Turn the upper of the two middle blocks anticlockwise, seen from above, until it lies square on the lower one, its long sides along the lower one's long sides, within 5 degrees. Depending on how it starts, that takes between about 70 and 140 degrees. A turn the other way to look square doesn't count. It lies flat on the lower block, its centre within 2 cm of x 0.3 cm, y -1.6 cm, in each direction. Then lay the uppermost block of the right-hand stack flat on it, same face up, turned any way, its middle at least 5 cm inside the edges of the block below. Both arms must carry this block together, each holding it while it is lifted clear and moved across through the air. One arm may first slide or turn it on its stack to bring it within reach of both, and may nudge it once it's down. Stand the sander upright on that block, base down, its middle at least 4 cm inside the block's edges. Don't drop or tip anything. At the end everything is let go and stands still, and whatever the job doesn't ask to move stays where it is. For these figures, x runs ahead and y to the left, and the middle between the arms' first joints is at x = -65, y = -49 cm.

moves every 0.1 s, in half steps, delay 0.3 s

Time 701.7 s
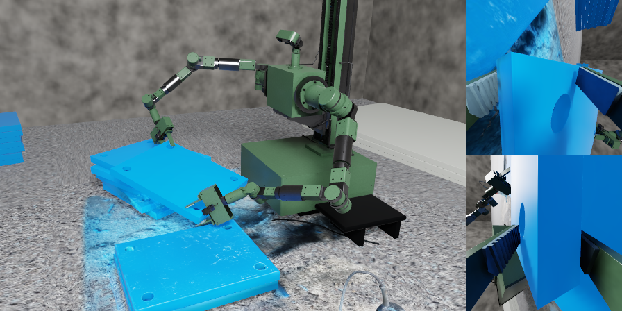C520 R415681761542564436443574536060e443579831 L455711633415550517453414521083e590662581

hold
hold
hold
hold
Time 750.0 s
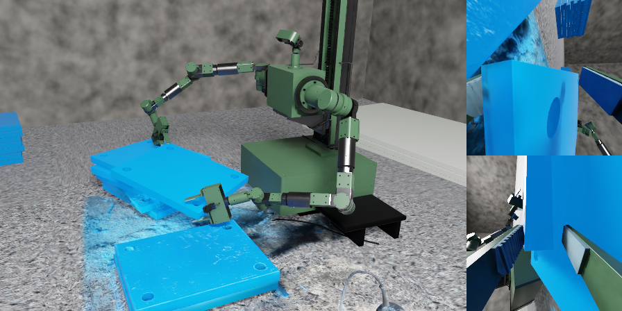C520 R409681771539545420459587529059e443593842 L453703631407533515470406516090e601674594

R505488491499500502510
R505488493499500502508
R507488494499500502510
R507488494499500502508
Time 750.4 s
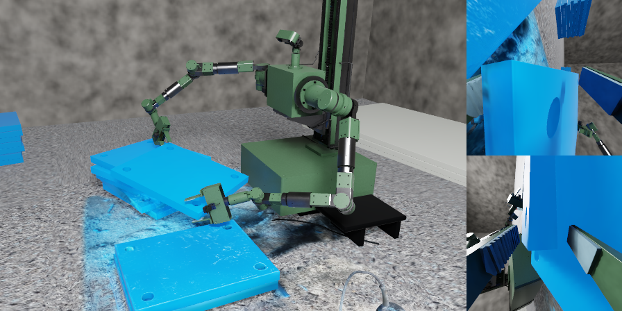C520 R411679769539546420458586529068e443591843 L453703631407533515470406516090e601674594

R505488493499500502510
R505488493499500502508
R506494489
R507502488
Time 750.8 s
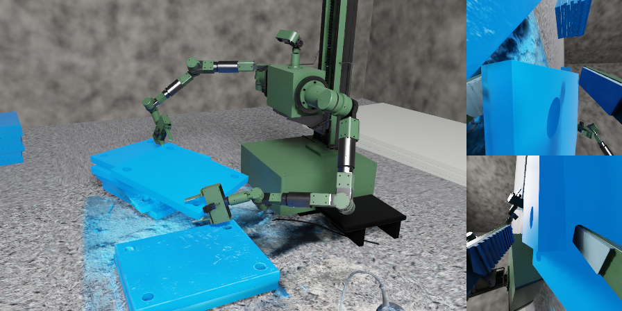C520 R412677768538546420457585529084e443588844 L453703631407533515470406516090e601674594

R505502491
R505502491501500503500
R506504489
R505502491
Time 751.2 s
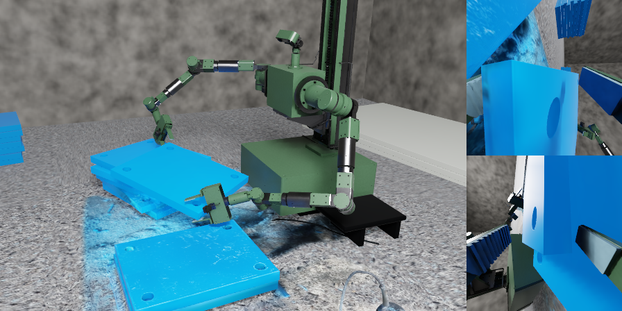C520 R413677767538546420456585529086e444586844 L453703631407533515470406516090e601674594

R505502491
R505502491501500503500
R505502491
R503500492
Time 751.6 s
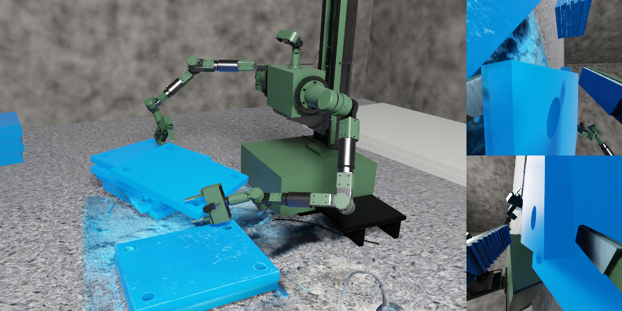C520 R414678766537547420455584529086e444586844 L453703631407533515470406516090e601674594

R503502492
R503502492
R502502494
R503500492
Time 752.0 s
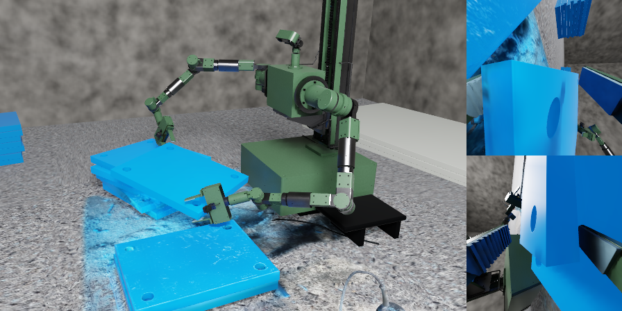C520 R415679764536549421454583530086e444585844 L453703631407533515470406516090e601674594

R503502492
R503500492
R502500494
R505502493
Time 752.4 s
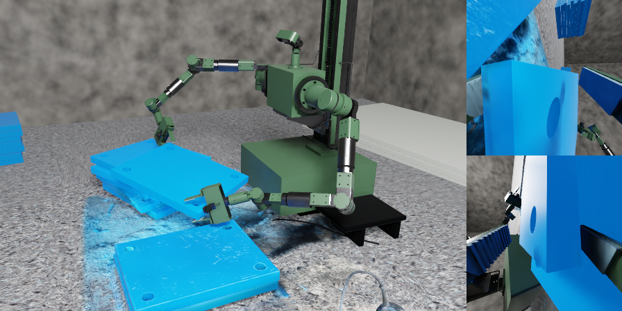C520 R415679763536549421453583530086e444585843 L453703631407533515470406516090e601674594

R505502493
R503500492
R503502492
R502502494
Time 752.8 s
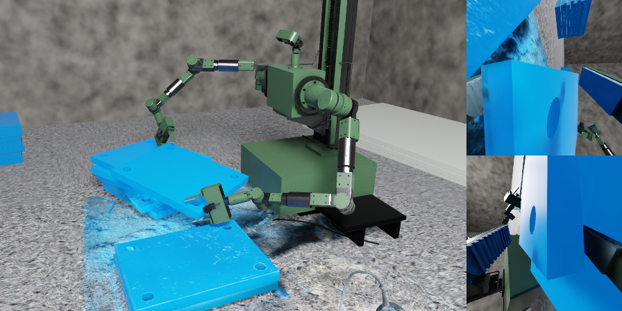C520 R416680762536549421453583530086e443585843 L453703631407533515470406516090e601674594

hold
hold
hold
hold
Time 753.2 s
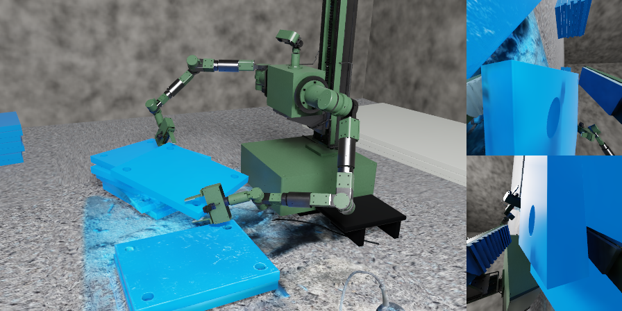C520 R416680762536549421453583530086e443585841 L453703631407533515470406516090e601674594

Re498486471
Re495476445
Re495478432
Re497480427
hold
R496494492
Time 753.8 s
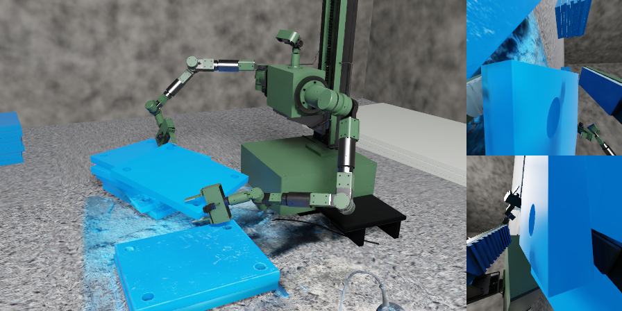C520 R417681761537548420455584530086e443583836 L453703631407533515470406516090e601674594

R495494496
R496496499
R498496499
R498498499
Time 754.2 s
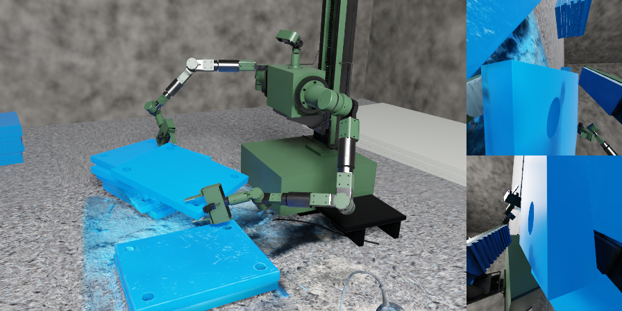C520 R417681761537548421455584530086e442582831 L453703631407533515470406516090e601674594

hold
hold
hold
hold
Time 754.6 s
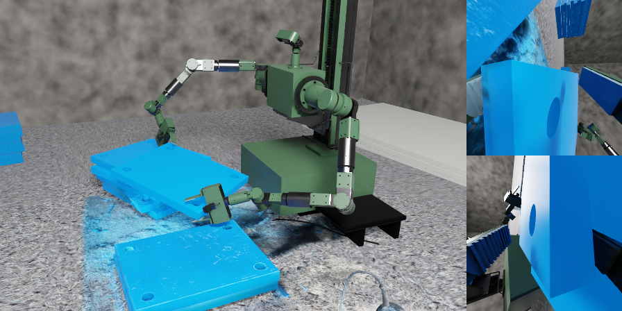C520 R417681761537548421454584530086e442581829 L453703631407533515470406516090e601674594

hold
R501498498
R501496498
R501494498
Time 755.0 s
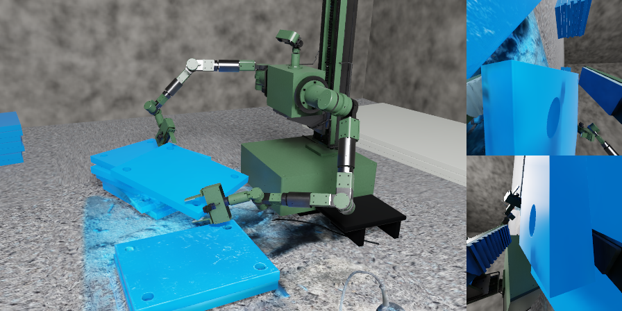C520 R417681761537548421454584530086e442581828 L453703631407533515470406516090e601674594

R503494499
R503496499
R503496497
R501494498
R499494497 L499498502
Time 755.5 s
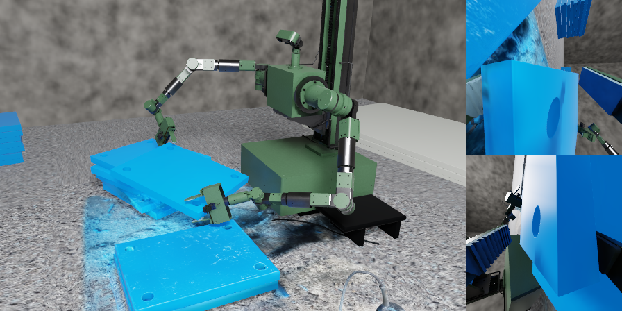C520 R417679761537548421454584530086e442580828 L453703631407533515470406516090e601675594

R501494498
R501494498
R501494498 L500498500
R501494498498500499500
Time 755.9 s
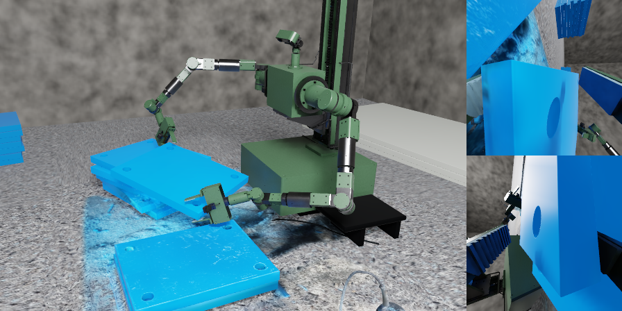C520 R417679760536549421454583531088e443579828 L453703631407533515470406516090e601675594

R499494497 L499496502499502502500
R501492496
R501492496496500499500
R499492496
